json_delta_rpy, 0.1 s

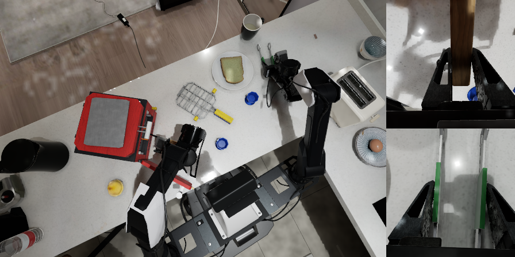R 472 -517 20, 82 -27 -50, -31 -95 0, 50. L 323 55 115, 29 2 -96, 63 -76 18, 20. Camera 246 45 865, 15 -9 -98, -50 -86 0

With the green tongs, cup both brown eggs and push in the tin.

{"right": {"position": {"x": 0.4, "y": -0.3, "z": 0.4}, "grip": 0.48}, "left": {"position": {"x": -10.0, "y": -1.9, "z": 4.0}, "rotation": {"roll": -1.3, "pitch": 0.9, "yaw": -2.5}, "grip": 0.00}}
